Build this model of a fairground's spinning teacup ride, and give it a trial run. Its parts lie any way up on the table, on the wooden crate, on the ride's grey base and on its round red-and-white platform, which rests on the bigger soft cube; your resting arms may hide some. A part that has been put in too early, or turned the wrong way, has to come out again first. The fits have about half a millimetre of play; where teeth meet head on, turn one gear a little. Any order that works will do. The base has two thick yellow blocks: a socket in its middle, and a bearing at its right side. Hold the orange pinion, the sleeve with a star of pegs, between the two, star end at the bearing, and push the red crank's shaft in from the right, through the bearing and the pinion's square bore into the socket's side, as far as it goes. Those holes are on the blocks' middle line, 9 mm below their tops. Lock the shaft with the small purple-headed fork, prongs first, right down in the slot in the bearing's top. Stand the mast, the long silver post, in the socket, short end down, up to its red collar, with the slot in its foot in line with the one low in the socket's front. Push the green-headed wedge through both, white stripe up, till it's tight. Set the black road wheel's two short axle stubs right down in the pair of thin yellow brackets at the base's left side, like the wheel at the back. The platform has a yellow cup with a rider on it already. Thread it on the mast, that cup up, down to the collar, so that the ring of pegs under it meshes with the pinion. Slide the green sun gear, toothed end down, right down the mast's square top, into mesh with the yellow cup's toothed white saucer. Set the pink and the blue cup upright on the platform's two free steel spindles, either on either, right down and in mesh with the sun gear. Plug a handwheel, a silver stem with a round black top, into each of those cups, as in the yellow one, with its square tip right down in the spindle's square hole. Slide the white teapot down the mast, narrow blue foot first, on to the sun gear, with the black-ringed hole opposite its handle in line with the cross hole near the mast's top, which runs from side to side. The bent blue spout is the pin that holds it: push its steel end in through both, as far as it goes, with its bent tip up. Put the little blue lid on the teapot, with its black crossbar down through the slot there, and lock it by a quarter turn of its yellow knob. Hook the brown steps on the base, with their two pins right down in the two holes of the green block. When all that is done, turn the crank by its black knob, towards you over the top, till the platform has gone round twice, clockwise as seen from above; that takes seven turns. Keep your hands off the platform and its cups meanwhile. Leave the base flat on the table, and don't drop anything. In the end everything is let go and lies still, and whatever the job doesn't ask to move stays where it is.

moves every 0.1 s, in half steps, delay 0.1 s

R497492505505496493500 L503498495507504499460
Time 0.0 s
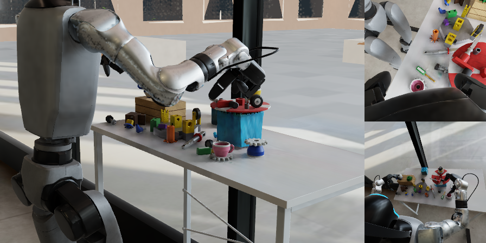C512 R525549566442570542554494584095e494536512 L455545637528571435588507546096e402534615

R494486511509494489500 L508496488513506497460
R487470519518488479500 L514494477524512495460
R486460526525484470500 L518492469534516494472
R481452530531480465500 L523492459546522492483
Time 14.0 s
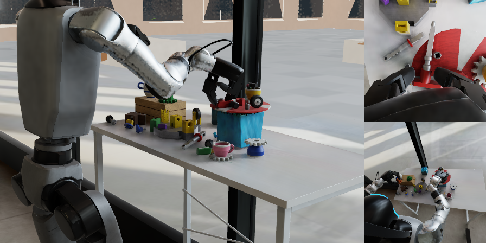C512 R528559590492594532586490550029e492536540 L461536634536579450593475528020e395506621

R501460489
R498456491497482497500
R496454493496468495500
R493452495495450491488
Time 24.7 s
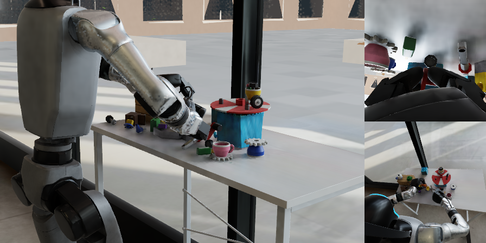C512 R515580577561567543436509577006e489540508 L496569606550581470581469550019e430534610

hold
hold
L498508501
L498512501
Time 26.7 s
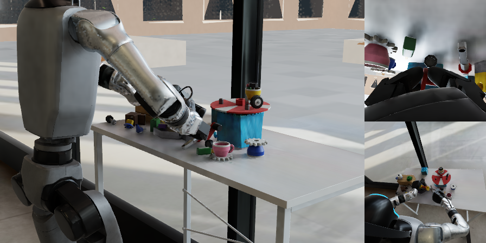C512 R515580577561567543436509577006e489540508 L496576606550581470581469550019e430537607

hold
hold
R503498500490500504498
R501496502481500509498
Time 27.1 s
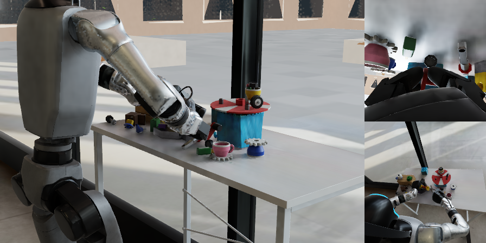C512 R515580576561567542437510577006e489540508 L496577606550581470581469550019e430537607

R498496501484498509498
R494500502492498507498
hold
hold
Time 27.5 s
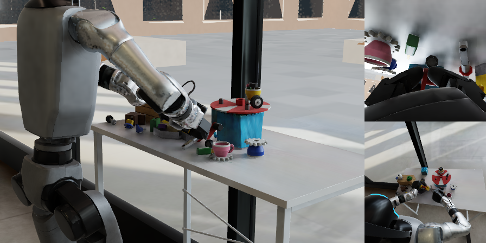C512 R515580576558572537436513576006e491538508 L496577606550581470581469550019e430537607

hold
R497498508
R495498512
R493498514
R493500514
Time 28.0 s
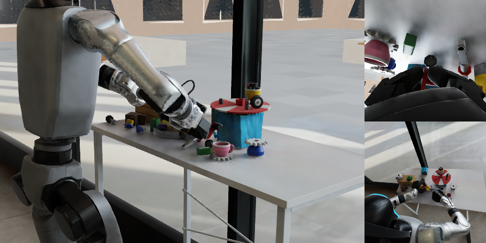C512 R515580577558572537436512576006e491538508 L496577606550581470581469550019e430537607

R492498515e515490514
R492498515e516488515
R491502514
R488506513
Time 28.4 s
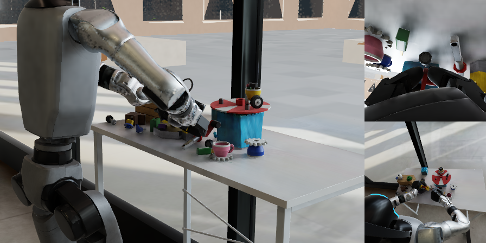C512 R513580580558572537436513576006e493537511 L496577606550581470581469550019e430537607

R491502514
R494502511
R497500508e511490512
R497500508e512488514
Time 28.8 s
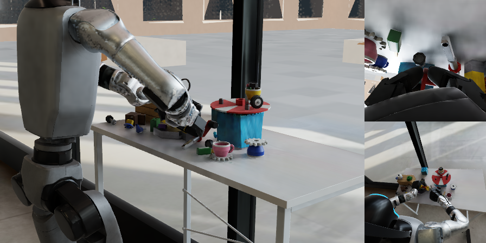C512 R512579582558572538436512575006e493537512 L496577606550581470581469550019e430537607

R497502505
R494504508
R493502514
R495502512
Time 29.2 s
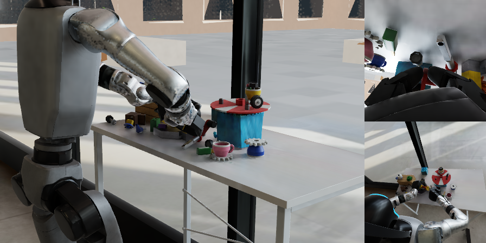C512 R511580583558572537436513576006e494536513 L496577606550581470581469550019e430537607

R500500500
R500500500500500500498
hold
hold
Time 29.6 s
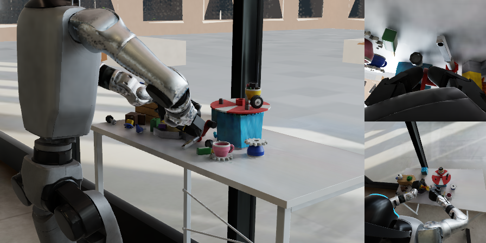C512 R511580583559573536437513576006e494536514 L496577606550581470581469550019e430537607

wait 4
R498498504502498499498
R497498505502494499498
R497500503503494495498
R497502503505496493498
R498500504505496490498
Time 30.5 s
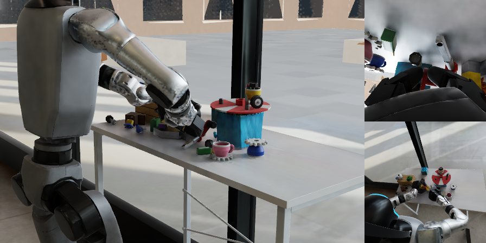C512 R511580583559572537436513576006e494537514 L496577606550581470581469550019e430537607

R500500506505498493498e506494510
R500498506500498503498e513484512
R498496504495498512498
R497494503493500517498
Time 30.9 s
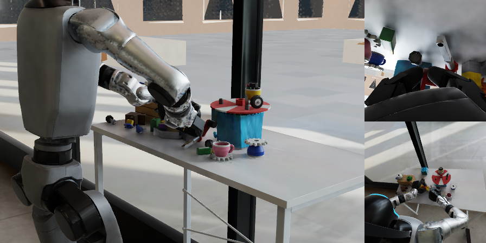C512 R512580583560570538436514575006e495536515 L496577606550581470581469550019e430537607

R494492502492498515498
R493494501498498507498
R492498499502498499498
R494502502508498488498
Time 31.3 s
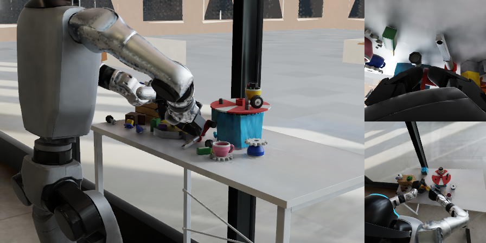C512 R511579583555576535435512575006e496534515 L496577606550581470581469550019e430537607

R496506501511498479498
R500506503511498482498
R501504504507498486498
R501500504499498498498
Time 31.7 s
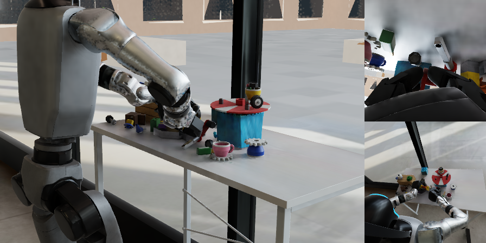C512 R511580583561569539437514576006e495536515 L496577606550581470581469550019e430537607

R501496504495498507498
R498496504495498510498e514482507
R497498503497498508498e511484506
R496498501
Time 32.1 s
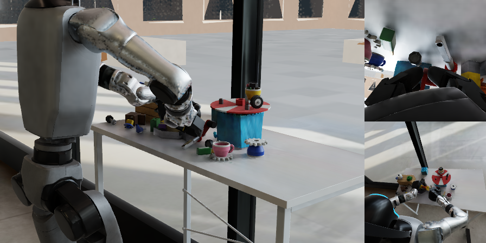C512 R512580583559572537436514575006e496535515 L496577606550581470581469550019e430537607

R496498501
R497498503
R497498503
hold
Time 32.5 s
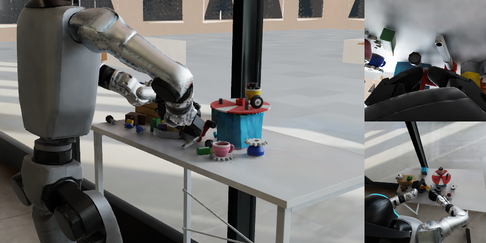C512 R511580583558572537436513576006e497534516 L496577606550581470581469550019e430537607

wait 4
R498498504
R498500507
R497500508
R500500500
R500500500
hold
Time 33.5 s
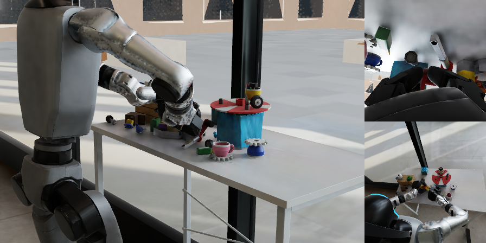C512 R510579585557572539434512574006e497534516 L496577606550581470581469550019e430537607

hold
hold
R503502497
R500500500
R498500501
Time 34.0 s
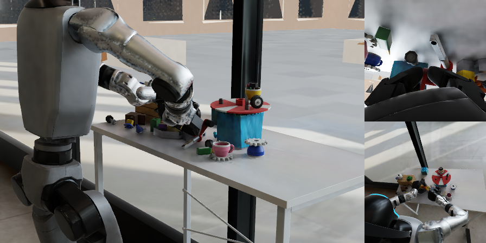C512 R510579585557572538435512575006e497534516 L496577606550581470581469550019e430537607

R498502501502500496498
R498502501505498493498
R501504502506498492498
R501502502505498493498
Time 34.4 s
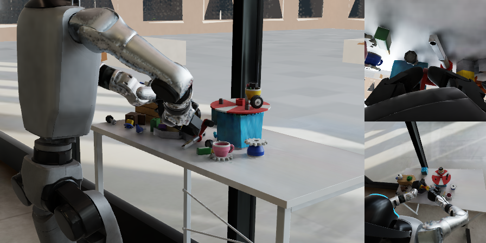C512 R510580585559571539435513575006e496534517 L496577606550581470581469550019e430537607

R503500500498500504498
R503496500491500514498
R502494499489500521498
R499494498489502521498
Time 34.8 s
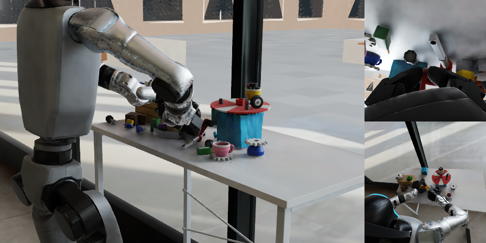C512 R510579585556574537434513574006e497534517 L496577606550581470581469550019e430537607

R497498497497502508498
R497500497502502499498
R499504498509500486498
R499508498513500478498
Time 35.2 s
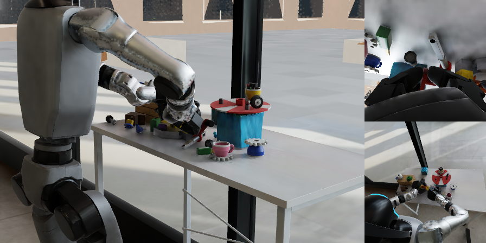C512 R510579585554576536434512575006e497533517 L496577606550581470581469550019e430537607

R502508499513500478498
R504506499508498482498
R504502499500498497498e507492508
R504498499492500509498e514480507
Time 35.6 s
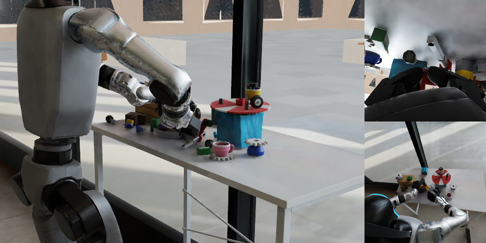C512 R510580585562567541435514575006e496535517 L496577606550581470581469550019e430537607

R500500497492502515498
R500500497495502512498
hold
hold
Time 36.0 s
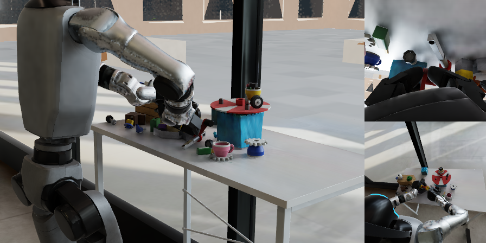C512 R510579585558572539435513575006e497533518 L496577606550581470581469550019e430537607

hold
hold
hold
R500500503
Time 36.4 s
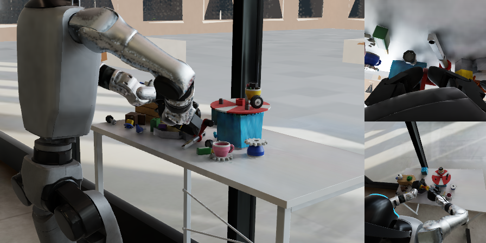C512 R510579585557572539434512574006e497533518 L496577606550581470581469550019e430537607

R498500510
R499500508
R500500500
R500500500
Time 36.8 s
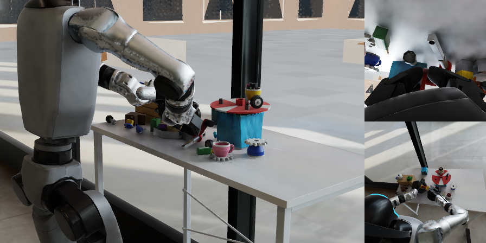C512 R510580585557573538435513575006e497533518 L496577606550581470581469550019e430537607

hold
hold
hold
R500502500503500492498
R502502499510502484498
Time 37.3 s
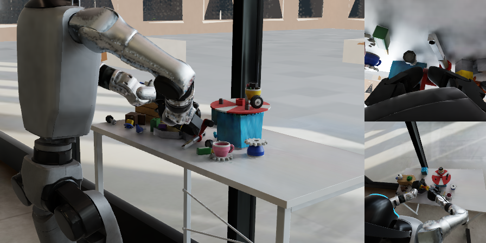C512 R510580585557573538434513574006e497533518 L496577606550581470581469550019e430537607

R504502499513502475498
R504502499513502473498
R506502498513500473498
R506502498513500473498
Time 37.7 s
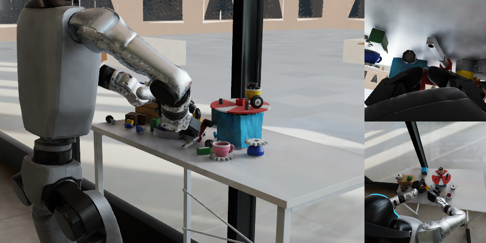C512 R510580586565563543436514576006e495536518 L496577606550581470581469550019e430537607

R506502498513500473498
R507504496513502473498e493512522
R506504495513502473498e493512525
R505506493512502474498
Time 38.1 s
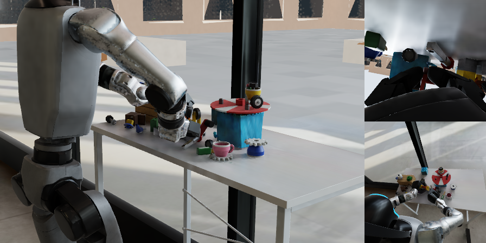C512 R511580586574546548439518577006e492540521 L496577606550581470581469550019e430537607

R505504493512502474498
R508504493510502472498
R506506492510502472498
R506506492510502472498
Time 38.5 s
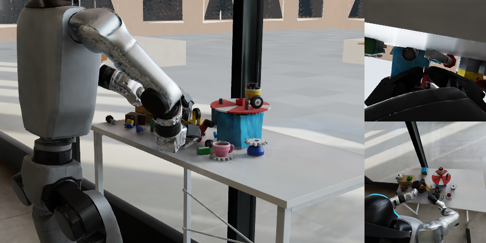C512 R511580586580533551442518579006e490543524 L496577606550581470581469550019e430537607

R509506492505502482498e482514521
R509506492501502489498e495504515
R506506492
R505506493
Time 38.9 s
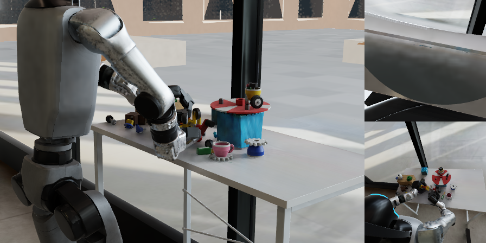C512 R512580586582523553443519580006e486546527 L496577606550581470581469550019e430537607

R505506493
R505506493
R505506493
R503506495
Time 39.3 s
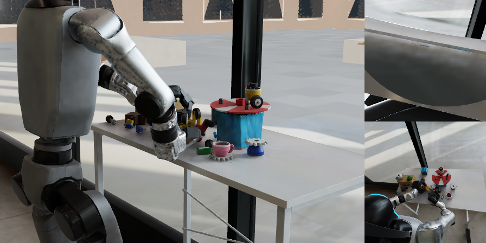C512 R511580586582522553443520580006e486546527 L496577606550581470581469550019e430537607

R503506495
R503504495
R499506498
R494506502
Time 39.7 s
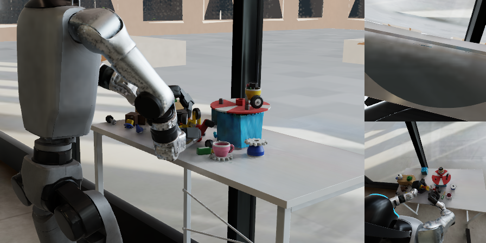C512 R511580586582522553443520580006e486546528 L496577606550581470581469550019e430537607

R493506504496502501498
R500500500500500500498
hold
hold
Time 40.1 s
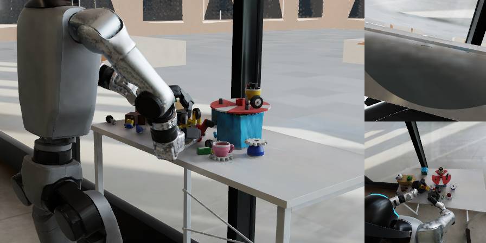C512 R511580586583522552444521581006e486546528 L496577606550581470581469550019e430537607

hold
hold
hold
R497500503
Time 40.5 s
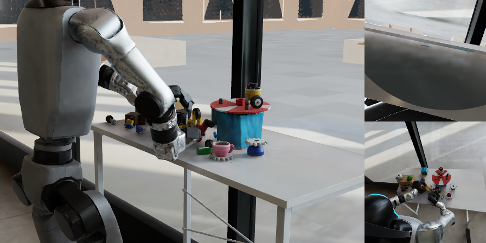C512 R512580586582522552444520580006e486546528 L496577606550581470581469550019e430537607

R495500504
R495502504502502496498
R495502504503500492498
R495502504503500492498
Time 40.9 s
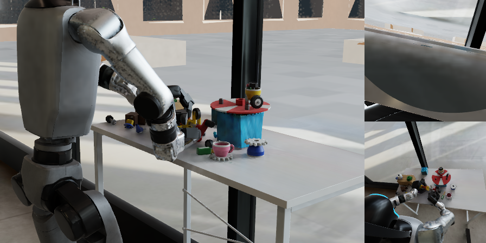C512 R511580586584521551445520581006e485546528 L496577606550581470581469550019e430537607

R500502506502498493498
R500500506495498504498
R500496506491498514498
R495496504489498521498
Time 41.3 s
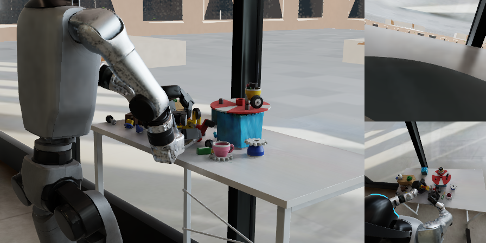C512 R512580586584519551446521581006e484547529 L496577606550581470581469550019e430537607

R491496502489498521498e543462500
R491498502497498508498e521480511
R489502499502498499498
R492504499511498485498
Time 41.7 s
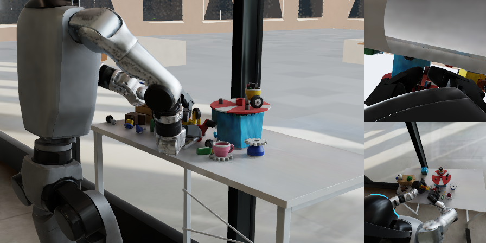C512 R512580586582529549445520581006e490543528 L496577606550581470581469550019e430537607

R491504502513496475498
R500502503511496477498
R502500506507496481498
R501498507499494498498
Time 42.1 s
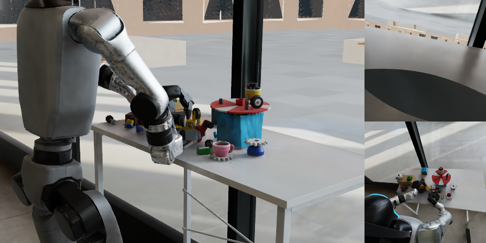C512 R511581586585516550448520583006e483548530 L496577606550581470581469550019e430537607

R501494504492498512498
R492496507492494515498
R488500505495498510498
R487498506
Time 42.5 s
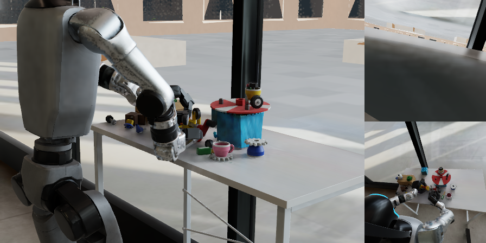C512 R513581586584521549447521582006e486546530 L496577606550581470581469550019e430537607

R490498506500494500498
R490498506500494500498
R492496507502494499498
R490498506500494500498
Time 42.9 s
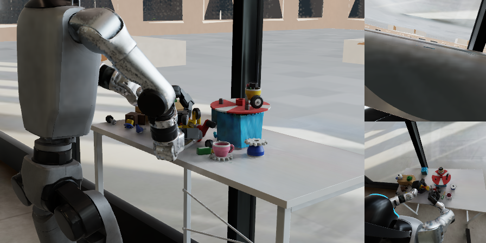C512 R512581586585523548447521582006e487545530 L496577606550581470581469550019e430537607

R492498507
R492498507
R494498505
R494498505
R494498505
R495498504
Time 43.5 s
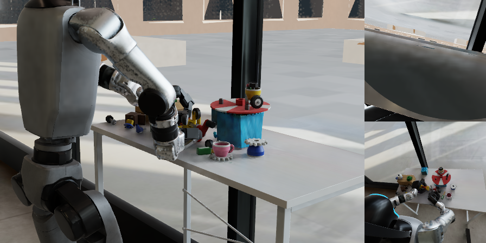C512 R512581586584523549447521582006e487545530 L496577606550581470581469550019e430537607

R497498503
hold
R504498499
R509500495
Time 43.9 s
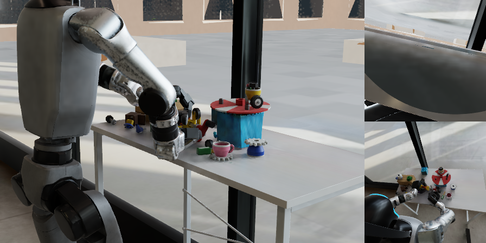C512 R512581586584523550446522581006e487545529 L496577606550581470581469550019e430537607

R512500492
R512500492
R510500494
R509500495
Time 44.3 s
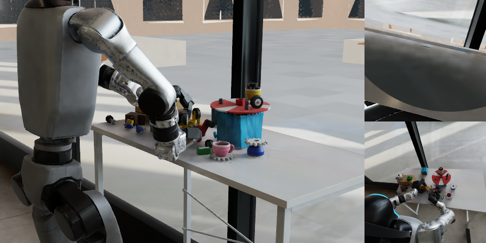C512 R512581586582522552444521580006e487545529 L496577606550581470581469550019e430537607

R509500495
R510500494
R510500494
R507500496
R507500496
R505500496
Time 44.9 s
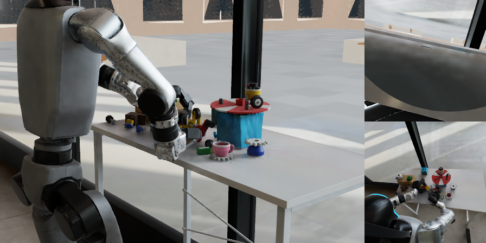C512 R512581586582523552444521580006e487545529 L496577606550581470581469550019e430537607

R505500496
R505500496
R505500496
R503500497
R503500497
R503500497
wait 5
R500500497498500504498
R500498497497500508498
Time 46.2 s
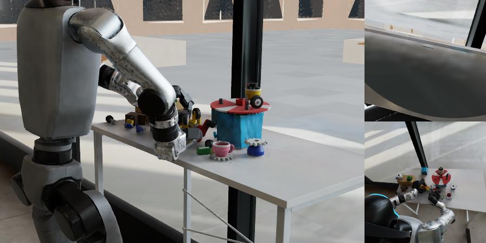C512 R513581585583523551445521581006e487545529 L496577606550581470581469550019e430537607

R499498498493498514498
R493496501493496514498
R493498504495496510498
R490498506498496504498
